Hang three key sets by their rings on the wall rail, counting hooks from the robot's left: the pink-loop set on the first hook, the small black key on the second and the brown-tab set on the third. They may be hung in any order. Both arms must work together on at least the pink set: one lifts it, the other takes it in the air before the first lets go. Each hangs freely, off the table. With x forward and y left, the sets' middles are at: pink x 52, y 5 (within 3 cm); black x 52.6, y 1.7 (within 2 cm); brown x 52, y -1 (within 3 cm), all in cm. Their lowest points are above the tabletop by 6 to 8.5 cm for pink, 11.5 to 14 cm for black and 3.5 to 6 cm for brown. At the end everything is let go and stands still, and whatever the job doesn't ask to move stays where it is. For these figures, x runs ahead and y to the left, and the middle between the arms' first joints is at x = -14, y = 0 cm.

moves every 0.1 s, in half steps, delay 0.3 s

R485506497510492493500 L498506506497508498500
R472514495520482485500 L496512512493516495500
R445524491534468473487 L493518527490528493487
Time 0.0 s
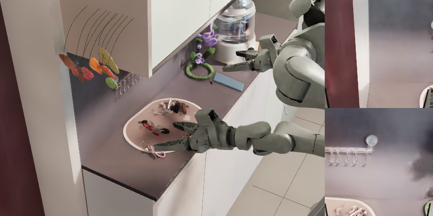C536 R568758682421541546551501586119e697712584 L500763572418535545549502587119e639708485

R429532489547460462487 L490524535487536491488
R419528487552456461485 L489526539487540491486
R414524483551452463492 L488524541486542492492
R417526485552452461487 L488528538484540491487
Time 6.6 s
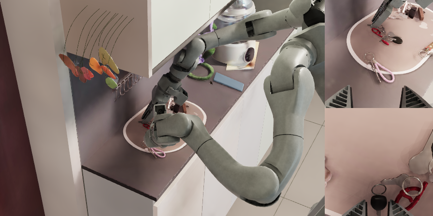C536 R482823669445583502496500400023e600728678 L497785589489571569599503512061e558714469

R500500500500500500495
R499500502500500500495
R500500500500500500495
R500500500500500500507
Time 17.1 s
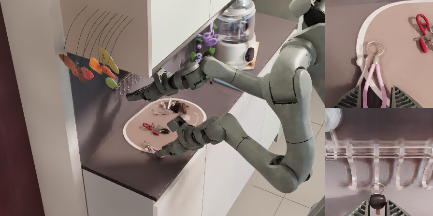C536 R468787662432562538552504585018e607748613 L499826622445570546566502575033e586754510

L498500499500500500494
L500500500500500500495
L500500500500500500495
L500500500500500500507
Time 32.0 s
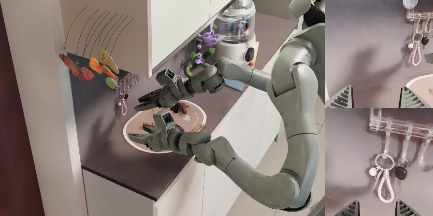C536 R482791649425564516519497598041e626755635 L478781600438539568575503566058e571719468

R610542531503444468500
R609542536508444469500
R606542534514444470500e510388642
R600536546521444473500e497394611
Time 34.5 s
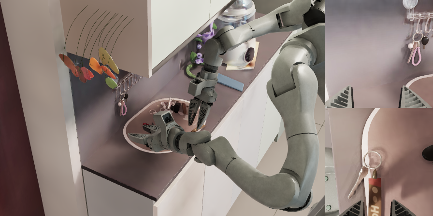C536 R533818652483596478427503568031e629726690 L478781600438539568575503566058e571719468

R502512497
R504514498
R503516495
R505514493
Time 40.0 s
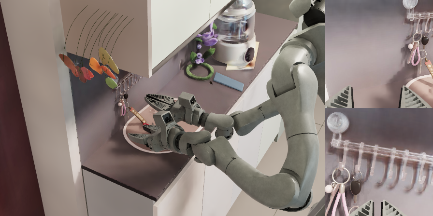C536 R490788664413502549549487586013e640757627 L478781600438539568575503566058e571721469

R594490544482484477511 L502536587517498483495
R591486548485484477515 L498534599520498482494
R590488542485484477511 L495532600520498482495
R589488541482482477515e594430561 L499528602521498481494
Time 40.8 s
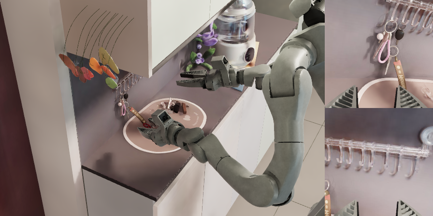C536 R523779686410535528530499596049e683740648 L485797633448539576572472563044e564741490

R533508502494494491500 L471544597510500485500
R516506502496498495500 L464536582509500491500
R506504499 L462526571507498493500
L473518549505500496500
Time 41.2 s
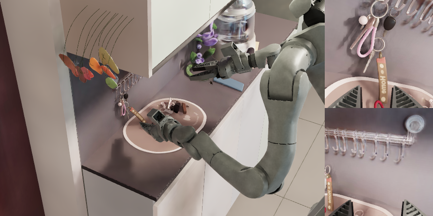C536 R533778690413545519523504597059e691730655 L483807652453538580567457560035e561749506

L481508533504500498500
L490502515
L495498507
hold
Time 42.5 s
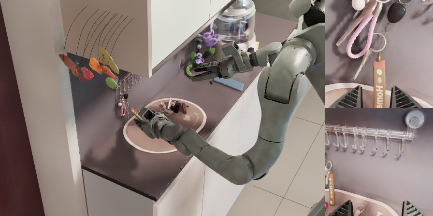C536 R534779690413546518523504597059e692729656 L478811664454536581565452559035e555752520

L487506518500496500500
L488504521500496500500
L492504511
L494502508
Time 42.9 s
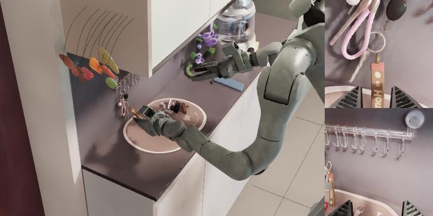C536 R534779690413546518523504597059e692729656 L476813668450537579562452562035e555753525

L493504507
L491504509
L493504510
L495502507
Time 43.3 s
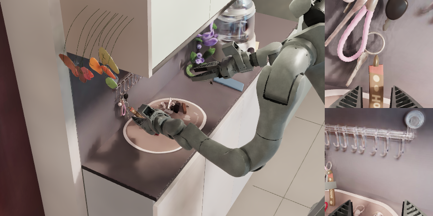C536 R534779690413546518523504597059e692729656 L474814670449537578561452563035e554753528

L495500507500498500495
L495502507500498500496
L497502505
L497502500500500500494
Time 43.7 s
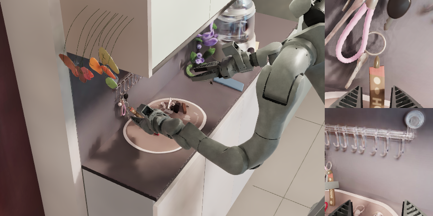C536 R534779690413546518523504597059e692729656 L473814672449537578561452563032e553753530

L498500499500500500495
L500500500500500500494
L500500500500500500494
L498500499500500500494
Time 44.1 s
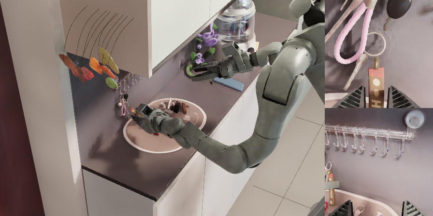C536 R534779690413546518523504597059e692729656 L473814673449537578561452563024e553752531

L498500499500500500494
L500500500500500500495
L500500500500500500495
L500500500500500500507
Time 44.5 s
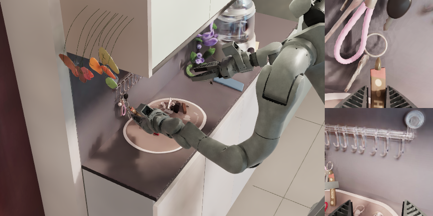C536 R534779690413546518523504597059e692729656 L473814673449537578561452563020e553752531

hold
hold
hold
L505498503
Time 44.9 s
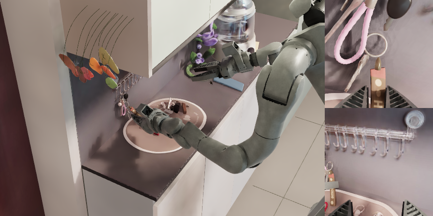C536 R534779690413546518523504597059e692729656 L473814673449537578561452563020e553753531

L511496508
L522492511499498502500
L530488514499496504500
L530476506498488516500
L528468498497480525500
L522460493497478525500
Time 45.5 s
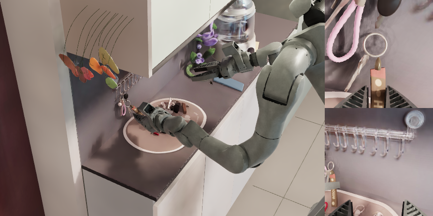C536 R534779690413546518523504597059e692729656 L476813674447536577561454564020e556753532

L511456491495476524500
L497450490494476525500
L491450491491476526500
L487456491491478523500
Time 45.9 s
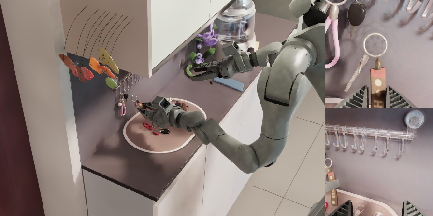C536 R534779690413546518523504597059e692729656 L479805673430527566558468575020e564755535

L489458495493480520500
L491470496496486512500
L496480499498492506500
L497490500
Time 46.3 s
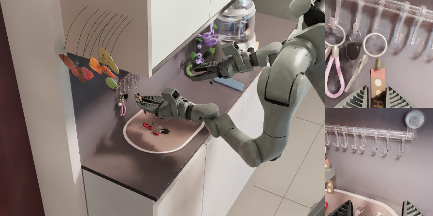C536 R534779690413546518523504597059e692729656 L476797671417518553550483585020e567756542

hold
hold
hold
hold
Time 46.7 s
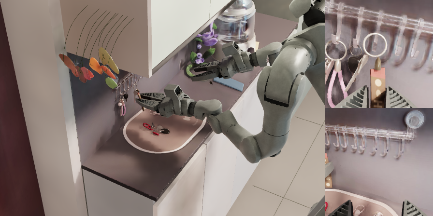C536 R534779690413546518523504597059e692729656 L475794671415516550548485587020e567755545

L489502505
L480504511
L474504513
L475506511500498500500
L483506507
L488506506502498497500
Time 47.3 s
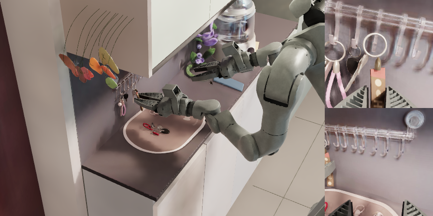C536 R534779690413546518523504597059e692729656 L472795673415516550548486587020e565754547

L489508505
L494512505505498496500
L496512502507498497500
L499512502506498495500e486494510
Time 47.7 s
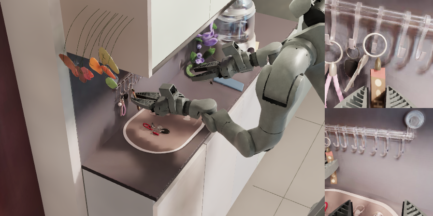C536 R534779690413546518523504597059e692729656 L470796674414516549547486587020e563753550

L499512502506498495500e485494507
L494510501
L497514500505500496500
L500508503
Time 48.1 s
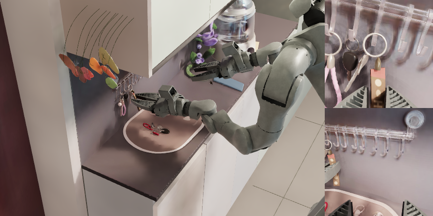C536 R534779690413546518523504597059e692729656 L470798675414516549546481587020e562752553

L498504499
L497504498
L497504498
L498504499
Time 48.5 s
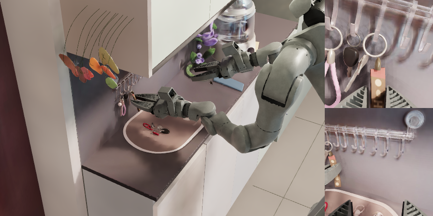C536 R534779690413546518523504597059e692729656 L470799676414515549546479586020e561752554

L498504499
hold
hold
hold
hold
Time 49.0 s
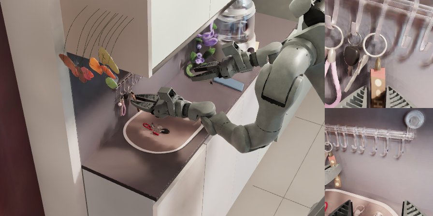C536 R534779690413546518523504597059e692729656 L470799676414516549546478586020e561752554

L500500500500498500516
L500500500500500500516
L500498500500500500510
hold
hold
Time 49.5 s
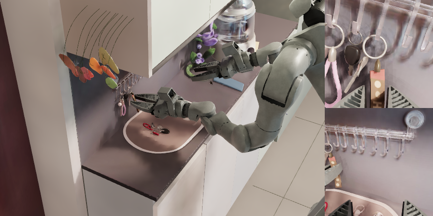C536 R534779690413546518523504597059e692729656 L469799676414516549545478586033e561752554

hold
hold
L513498492
L523496485
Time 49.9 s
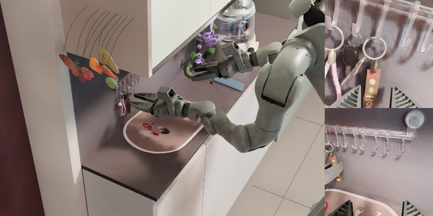C536 R534779690413546518523504597059e692729656 L469799676414516549545478586034e561752554

L544494472496502502500
L558490463495502504500
L561494448487502508513
L559496441479504512513
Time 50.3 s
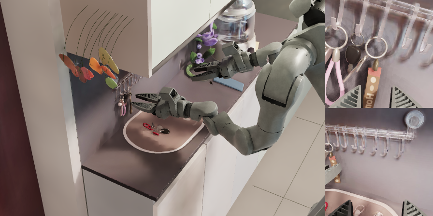C536 R534779690413546518523504597059e692729656 L474798673414516549545478587034e564754549

L549498441475506514517
L541500446475506514512
L528502461480504511510
L517502476488502506505
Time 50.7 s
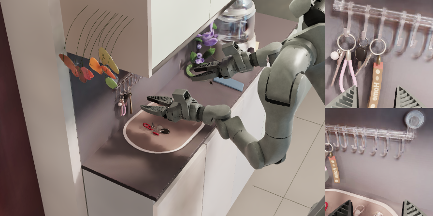C536 R534779690413546518523504597059e692729656 L485796662414516549548492587051e570756537

L508498489495502504500
L505498496e511500495
L503498502e512500501
L503498502
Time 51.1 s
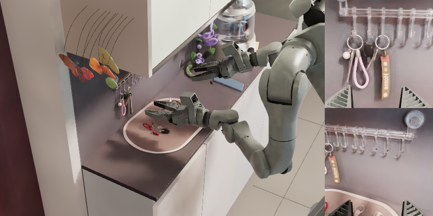C536 R534779690413546518523504597059e692729656 L488797656414516549550502587060e573757530

hold
hold
hold
hold
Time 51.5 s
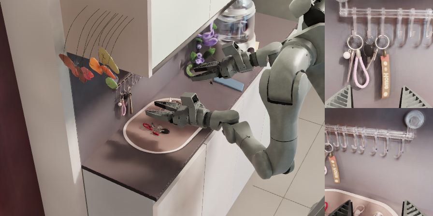C536 R534779690413546518523504597059e692729656 L488797656414516549550503587060e574757529

hold
hold
hold
hold
hold
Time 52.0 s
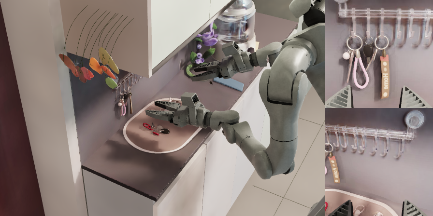C536 R534779690413546518523504597059e692729656 L489796656414516549550503586060e574757529

hold
hold
hold
hold
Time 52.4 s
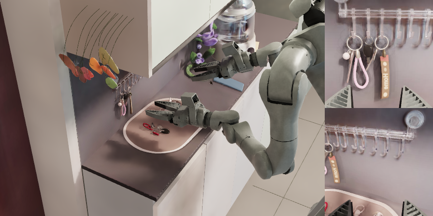C536 R534779690413546518523504597059e692729656 L489796656414516549550503586060e574757529

hold
hold
hold
hold
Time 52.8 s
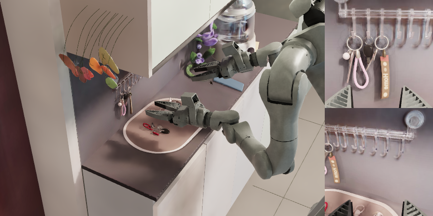C536 R534779690413546518523504597059e692729656 L489796656414516549550503586060e574757529

done
